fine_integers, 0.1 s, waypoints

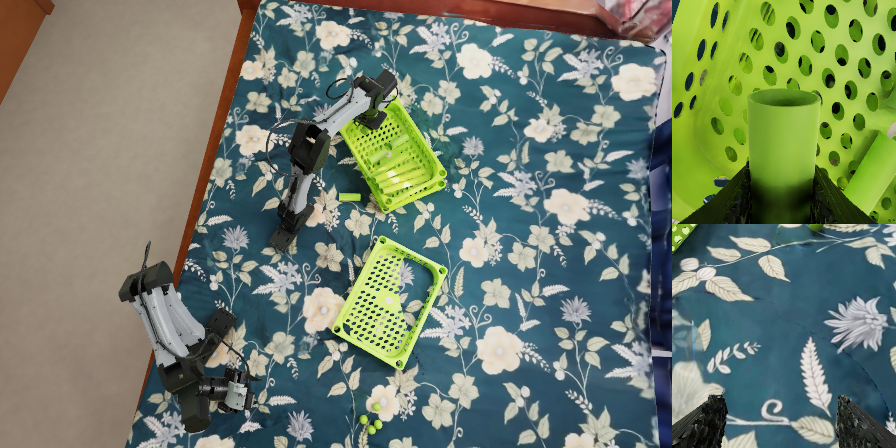R 229 -244 153, 70 32 -64, 42 -91 2, 55. L 49 649 156, -3 20 -98, 100 -3 -4, 26. Camera 334 4 1265, -16 24 -96, 84 55 0
22868,-24440,15319,-26332,-5908,-12439,5495,4881,64881,15566,-21332,-20689,-1738,2599

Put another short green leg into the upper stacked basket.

22893,-24467,15281,-26256,-5915,-12419,5542,8573,67963,14930,-23991,-18103,-2436,0
